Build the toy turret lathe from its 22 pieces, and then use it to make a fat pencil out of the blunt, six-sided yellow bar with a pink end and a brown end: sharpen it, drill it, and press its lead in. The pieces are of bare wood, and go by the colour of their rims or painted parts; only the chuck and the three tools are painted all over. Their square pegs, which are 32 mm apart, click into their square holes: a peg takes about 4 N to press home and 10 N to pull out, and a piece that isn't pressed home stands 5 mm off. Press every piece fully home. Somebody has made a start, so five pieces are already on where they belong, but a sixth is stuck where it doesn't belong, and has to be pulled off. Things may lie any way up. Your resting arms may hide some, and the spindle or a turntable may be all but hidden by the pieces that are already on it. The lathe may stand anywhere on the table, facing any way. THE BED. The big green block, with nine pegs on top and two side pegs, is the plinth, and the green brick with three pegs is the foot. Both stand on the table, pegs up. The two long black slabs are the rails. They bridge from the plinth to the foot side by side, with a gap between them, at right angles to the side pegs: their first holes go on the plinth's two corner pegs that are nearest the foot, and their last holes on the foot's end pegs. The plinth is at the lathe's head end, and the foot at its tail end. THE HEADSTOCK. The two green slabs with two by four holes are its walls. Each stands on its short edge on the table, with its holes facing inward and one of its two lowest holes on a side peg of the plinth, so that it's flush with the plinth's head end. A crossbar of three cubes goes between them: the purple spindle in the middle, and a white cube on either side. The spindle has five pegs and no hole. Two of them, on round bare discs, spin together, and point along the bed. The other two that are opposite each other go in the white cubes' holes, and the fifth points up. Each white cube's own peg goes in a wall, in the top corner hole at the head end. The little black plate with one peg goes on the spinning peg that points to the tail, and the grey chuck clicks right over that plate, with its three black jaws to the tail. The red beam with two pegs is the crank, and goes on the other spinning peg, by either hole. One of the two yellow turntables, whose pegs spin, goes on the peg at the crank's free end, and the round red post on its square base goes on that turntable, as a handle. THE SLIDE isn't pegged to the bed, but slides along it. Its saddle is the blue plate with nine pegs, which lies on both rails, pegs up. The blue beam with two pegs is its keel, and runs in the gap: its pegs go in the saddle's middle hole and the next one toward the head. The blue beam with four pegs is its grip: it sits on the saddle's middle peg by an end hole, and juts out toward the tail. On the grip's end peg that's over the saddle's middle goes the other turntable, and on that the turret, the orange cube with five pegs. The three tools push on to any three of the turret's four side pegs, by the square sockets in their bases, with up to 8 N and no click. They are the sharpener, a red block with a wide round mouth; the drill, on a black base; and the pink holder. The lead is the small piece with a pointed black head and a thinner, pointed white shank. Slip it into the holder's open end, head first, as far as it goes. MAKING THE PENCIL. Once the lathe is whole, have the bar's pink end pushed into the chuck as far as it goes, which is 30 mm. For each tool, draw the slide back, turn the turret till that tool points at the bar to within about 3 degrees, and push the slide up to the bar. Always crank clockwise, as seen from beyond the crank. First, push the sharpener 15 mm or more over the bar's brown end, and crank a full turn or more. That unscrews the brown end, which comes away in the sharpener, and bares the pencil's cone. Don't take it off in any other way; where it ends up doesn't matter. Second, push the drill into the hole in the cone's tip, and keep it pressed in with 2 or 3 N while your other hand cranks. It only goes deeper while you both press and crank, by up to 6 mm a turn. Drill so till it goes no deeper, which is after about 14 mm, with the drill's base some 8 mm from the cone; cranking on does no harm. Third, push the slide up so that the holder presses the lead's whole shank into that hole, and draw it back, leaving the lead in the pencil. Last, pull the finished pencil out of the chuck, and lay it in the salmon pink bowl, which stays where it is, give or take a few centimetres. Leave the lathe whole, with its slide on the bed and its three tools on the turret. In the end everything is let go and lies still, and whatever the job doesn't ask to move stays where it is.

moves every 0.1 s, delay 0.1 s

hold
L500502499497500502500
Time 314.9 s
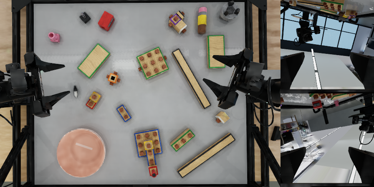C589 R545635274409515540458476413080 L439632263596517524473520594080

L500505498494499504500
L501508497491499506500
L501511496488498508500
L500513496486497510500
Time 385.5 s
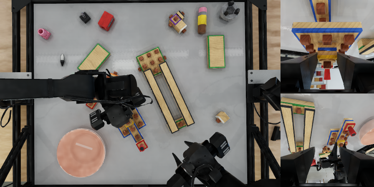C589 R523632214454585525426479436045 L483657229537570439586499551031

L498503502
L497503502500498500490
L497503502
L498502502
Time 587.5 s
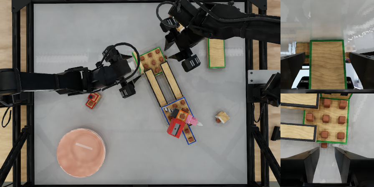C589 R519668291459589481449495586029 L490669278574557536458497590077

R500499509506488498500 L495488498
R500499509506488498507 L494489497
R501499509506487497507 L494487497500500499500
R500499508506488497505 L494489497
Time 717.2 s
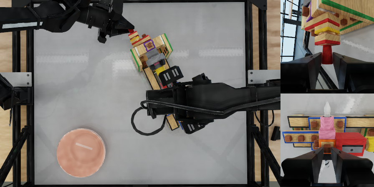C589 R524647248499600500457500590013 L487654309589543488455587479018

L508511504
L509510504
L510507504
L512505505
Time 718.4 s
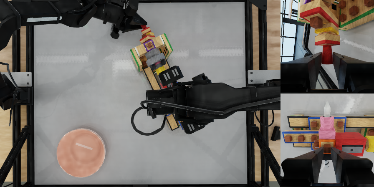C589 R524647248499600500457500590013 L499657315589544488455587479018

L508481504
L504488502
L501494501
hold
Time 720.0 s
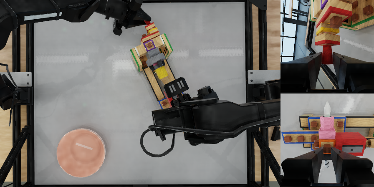C589 R528647240499600502457498590013 L501652316589544488454586479018

R502500496500478500490
R501500498500455500490
R501500498501442500490
R502500498501443500490
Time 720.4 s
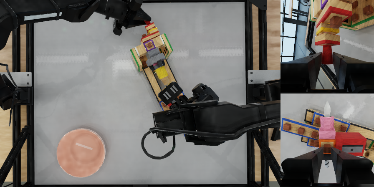C589 R528647240498600501419498559013 L501652316589544488454586479018

R501500498501444500490
R501500498501444499490
R501500498502444500490
R501500498501444500490
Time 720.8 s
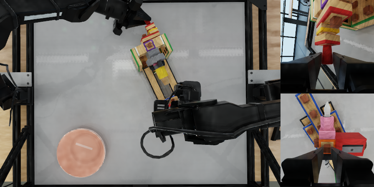C589 R527647240498600500401498485013 L501652316589544488454586479018

R501500500500466500490
R499500503500488500490
R498500503
R499499503
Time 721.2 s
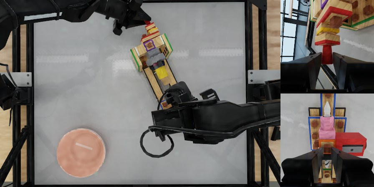C589 R527647240499600498410498457013 L501652316589544488454586479018

R499500504
R498500504
R499500502
R499499503
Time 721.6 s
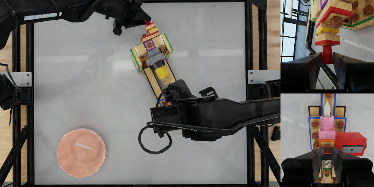C589 R527647242499600498410498456013 L501652316589544488454586479018

R499500504
R498500505
R498500504
R498499504
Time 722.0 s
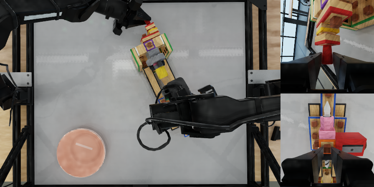C589 R526647243499600498410498457013 L501652316589544488455586479018

R498500505
R499500503
hold
hold
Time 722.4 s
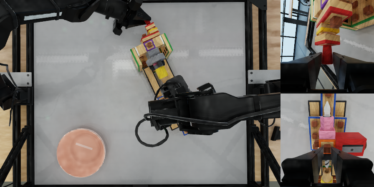C589 R525647244499600497410498456013 L501652316589544488455586479018

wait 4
R499500502
R498500504
R498500505
R499500504
R499500504
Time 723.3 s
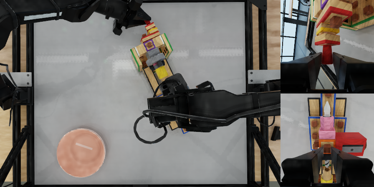C589 R525647246499600497410498456013 L501652316589544488455586479018

R498499504
R498499504
R499500503
R499500503
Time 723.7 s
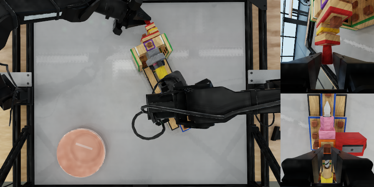C589 R524647247499600498410498456013 L501652316589544488455586479018

R498500504
R498499505
R498499504
R498500503
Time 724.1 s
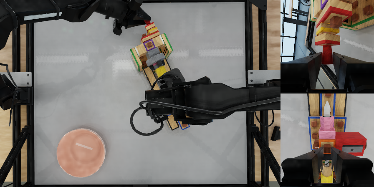C589 R523647249499600498410498457013 L501652316589544488455586479018

R498500504
R498500504
R498499503
R499500502
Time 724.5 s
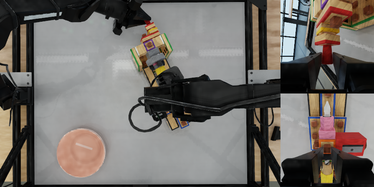C589 R523647250499600497410498457013 L501652316589544488455586479018

hold
hold
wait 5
R500500501 L499494499
R500500502 L498489499
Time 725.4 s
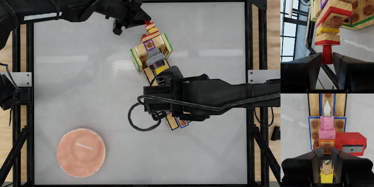C589 R522647251499600497410498456013 L501651316589544489454586479018

R499500502 L498485499
L499489499
L496490498
R500500501 L493489496
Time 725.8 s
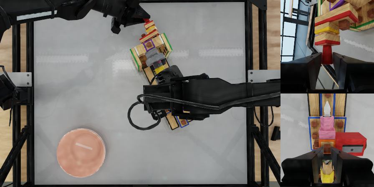C589 R522647251499600497410498456013 L500647315589544489454586478018

L491489496
L493493496
R500500501 L492496495
L489498494
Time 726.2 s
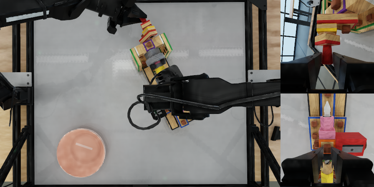C589 R522647251499600497410498456013 L497644314589544489455586478018

L487497493
L490498496
R499500501 L491502496
L490505495
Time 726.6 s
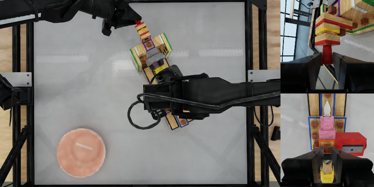C589 R522647251499600497410498456013 L492643312589544489455587479018

R500500502 L488507494
R500499501 L491506495
L493508497
R500500501 L493511497
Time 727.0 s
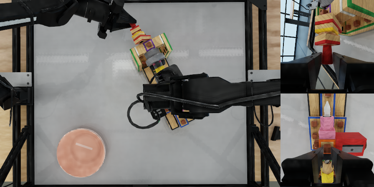C589 R522647251499600497410498456013 L489645310589543488455587479018

L493513496
L495510497
L499512498
R499500501 L501513500
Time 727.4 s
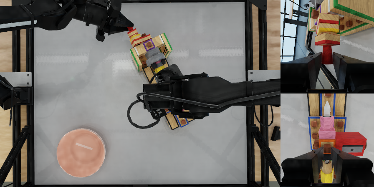C589 R522647251499600497410498456013 L486649309589544489455587478018

L501516500
L501511500
L503510501
L506512502
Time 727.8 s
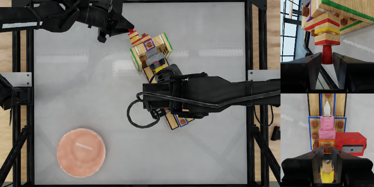C589 R522647252499600497410498456013 L487654309589543489455587479018

L509512503
L506508502
L508506503
R500500501 L511505504
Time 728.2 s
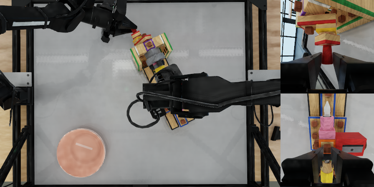C589 R522647252499600497410498456013 L491658311589544489455587479018

L513505505
L510503503
R499500501 L510500503
L511498504
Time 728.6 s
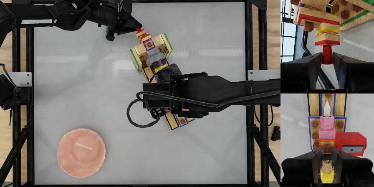C589 R522647252499600497410498456013 L494659313589544489455587479018

L513497505
L510497503
R500499501 L508494503
L508491503
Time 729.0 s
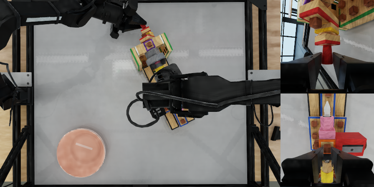C589 R522647252499600497410498456013 L498658315589544489455587479018

R499500501 L509489503
L507491502
L504490501
L502487500
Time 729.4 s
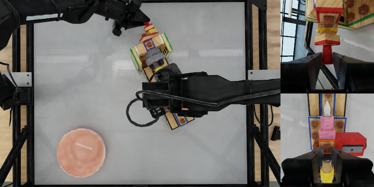C589 R522647252499600497410498456013 L500654316589544488454586479018

L502484500
L501488500
L498489498
L496488497
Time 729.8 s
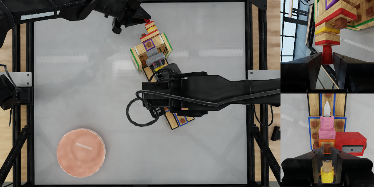C589 R522647252499600497410498456013 L500649316589544489454586479018

L494486496
R500500501 L496491497
L494494495
L490494495
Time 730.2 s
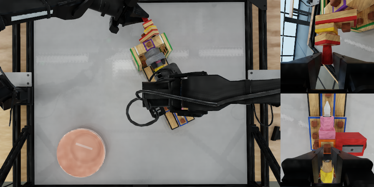C589 R522647252499600497410498456013 L498645315589544489455586478018

L488493494
L492495495
R499500501 L491500495
L488502494
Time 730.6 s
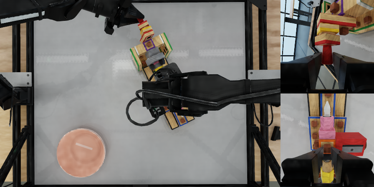C589 R522647252499600497410498456013 L494643313589544489455587478018

L487502493
L491502495
L492505495
L491508495
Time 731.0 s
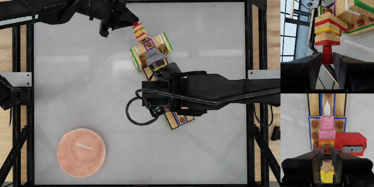C589 R521647253499600497410498456013 L490644311589544489455587479018

L490510494
L493508496
L496510497
R500500501 L497512498
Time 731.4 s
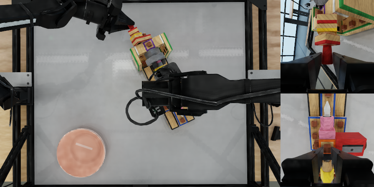C589 R521647253499600497410498456013 L487647310589544489455587479018

L497515497
L498512497
R499500501 L502511500
L504512501
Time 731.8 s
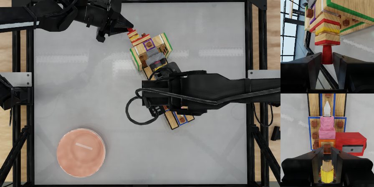C589 R521647253499600497410498456013 L486652309589544489455587478018

L505514501
L504509501
L507508502
L510508503
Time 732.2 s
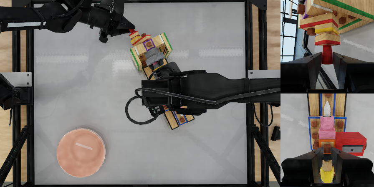C589 R521647253499600497410498456013 L489657310589544489455587479018

L512509504
L508506502
L509503503
L512501504
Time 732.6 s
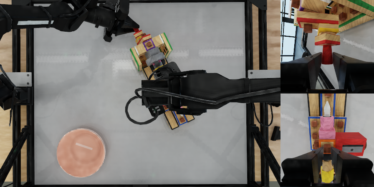C589 R521647253499600497410498456013 L492659312589544489455587479018

R500500501 L514500505
L510500503
L510497503
R499500501 L510494503
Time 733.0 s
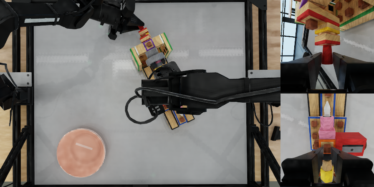C589 R521647253499600497410498456013 L496658314589544489455587479018

L511492504
L509494503
L506492502
L506489501
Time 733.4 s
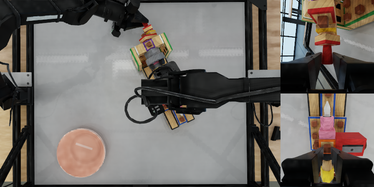C589 R521647253499600497410498456013 L499656316589544489455587479018

L506486501
L505489501
L501489499
L499487498
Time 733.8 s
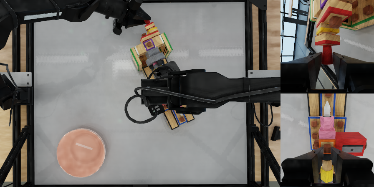C589 R521647253499600497410498457013 L501652316589544489454586479018

R500500501 L498483498
L499489498
L495491497
L492490495
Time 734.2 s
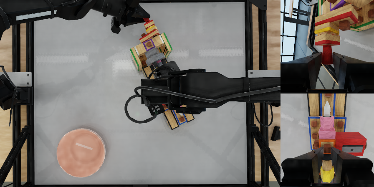C589 R521647254499600497410498456013 L500647316589544489455587479018

R500500501 L491489494
L494493496
L492496495
R499500501 L489497494
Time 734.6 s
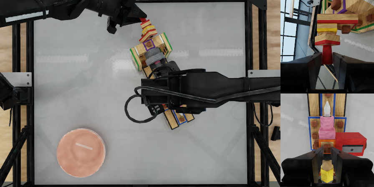C589 R521647254499600497410498456013 L496644314589544489455586478018

L487498493
L490500495
L491503495
L490506494
